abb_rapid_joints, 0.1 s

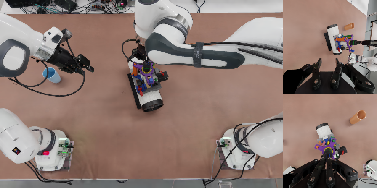R joints 29 10 31 -97 -7 106 67, 331 -10 354, 1 0 -100, -7 -100 0, 2. L joints -43 -48 10 -156 -24 126 -23, 274 256 372, 1 -53 -85, 0 -85 53, 54. Camera -87 14 1038, 35 0 -94, -1 -100 0
T_ROB_R: MoveAbsJ [28.9,9.7,30.9,-96.8,-6.8,106.2,66.9], vmax, fine, tool0;
T_ROB_R: g_MoveTo 2.2;
T_ROB_L: MoveAbsJ [-42.9,-47.7,10.1,-155.8,-23.5,125.8,-22.7], vmax, fine, tool0;
T_ROB_L: g_MoveTo 53.6;

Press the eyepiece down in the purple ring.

T_ROB_R: MoveAbsJ [28.8,9.3,30.9,-95.3,-6.4,104.4,66.5], vmax, fine, tool0;
T_ROB_R: g_MoveTo 1.4;
